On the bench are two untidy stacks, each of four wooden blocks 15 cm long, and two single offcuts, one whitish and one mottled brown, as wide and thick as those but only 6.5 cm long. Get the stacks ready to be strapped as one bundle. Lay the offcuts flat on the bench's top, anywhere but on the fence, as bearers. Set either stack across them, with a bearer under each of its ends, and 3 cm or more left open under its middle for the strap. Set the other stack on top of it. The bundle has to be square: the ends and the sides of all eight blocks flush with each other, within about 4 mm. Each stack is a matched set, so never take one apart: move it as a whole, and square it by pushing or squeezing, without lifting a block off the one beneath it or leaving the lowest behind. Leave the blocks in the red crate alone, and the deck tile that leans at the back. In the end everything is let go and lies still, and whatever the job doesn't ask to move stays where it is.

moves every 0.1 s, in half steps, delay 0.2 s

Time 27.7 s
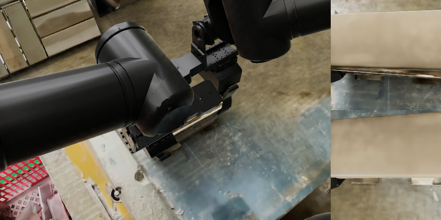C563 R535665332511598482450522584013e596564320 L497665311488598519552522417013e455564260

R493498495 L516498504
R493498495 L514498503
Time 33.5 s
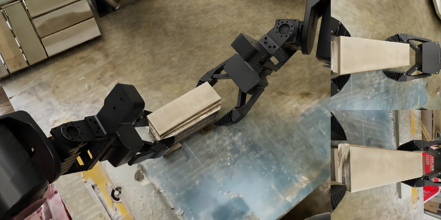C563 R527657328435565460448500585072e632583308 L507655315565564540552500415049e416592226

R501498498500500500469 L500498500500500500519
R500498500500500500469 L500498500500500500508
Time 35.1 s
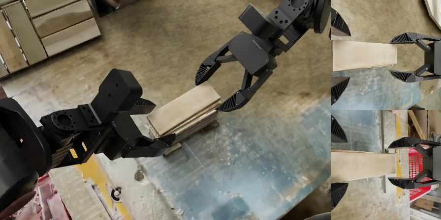C563 R526646328435564460448500585048e634581305 L507645316565564540553500415071e416589226

R500500500500500500525
R500500500500500500525 L500498500
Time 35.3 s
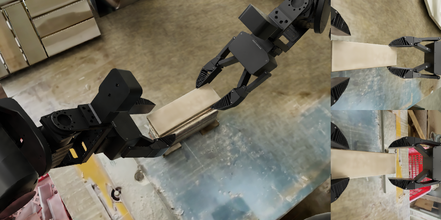C563 R526646328435564460448500585049e634581305 L507645315565564540553500415071e416589226

R500500500500500500520
R500500500500500500508
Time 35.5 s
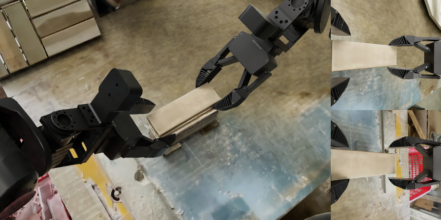C563 R526646328435564460448500585064e634581305 L507645315565564540553500415071e416589226

hold
hold
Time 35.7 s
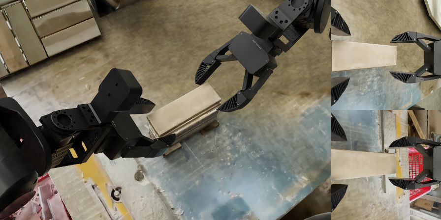C563 R526646328435564460448500585072e634581305 L507645315565564540553500415071e416589226

hold
R515496510 L486494491
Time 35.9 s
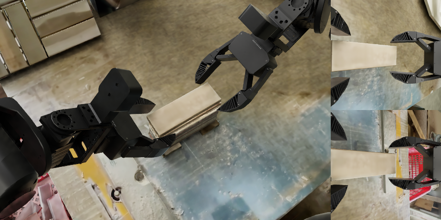C563 R526646328435564460448500585072e635581305 L507645315565564540553500415071e416589225

R530492517 L473490481
R556482538 L442484468
R577474550 L421478454
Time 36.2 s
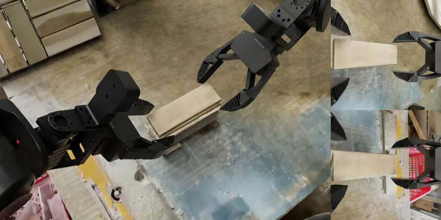C563 R531644330435564459447500585072e636582304 L503644312566564540552499415071e414588220

R564478547 L432482464
R539486532 L458490476
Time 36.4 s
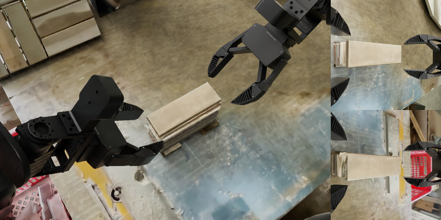C563 R538642334436564459447501585072e638582302 L496642308565564540552499415071e412587215

R518492515 L481496487
R506496507 L493500497e498510493
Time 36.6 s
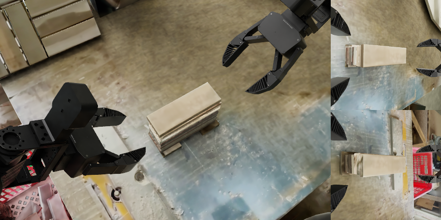C563 R542641337435564459447500585072e640583301 L492640306565564540552500415071e410587209

Le500510500
hold
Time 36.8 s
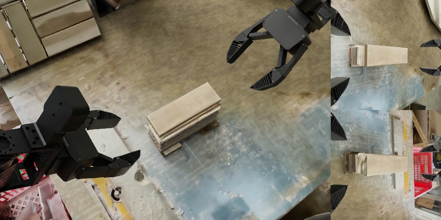C563 R543641338435564460448500585072e640583300 L491640305565564540552500415071e410587208

hold
hold
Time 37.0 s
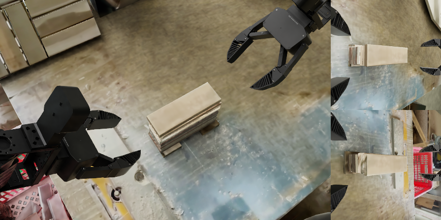C563 R543641338435564460448500585072e640583300 L491640305565564540552500415071e410588208

R486502491
R472504483
R447506465
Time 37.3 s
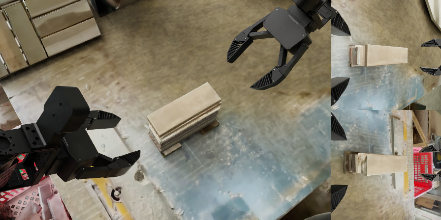C563 R541641337435564460448500585072e640583301 L491640305565564540552500415071e410588208

R428510452
R436508453
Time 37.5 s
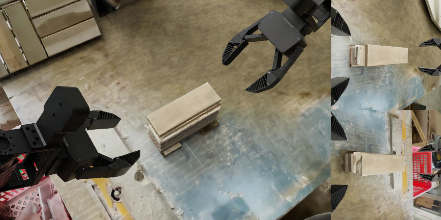C563 R537641335434564461448499586072e639582302 L491640305565564540552500415071e410588208

R454508464
R468504477
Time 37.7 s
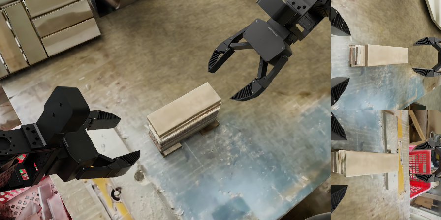C563 R529642329434564460448499585072e636581304 L491640305565564540552500415071e410588208

R475502482
R486502491500500500470
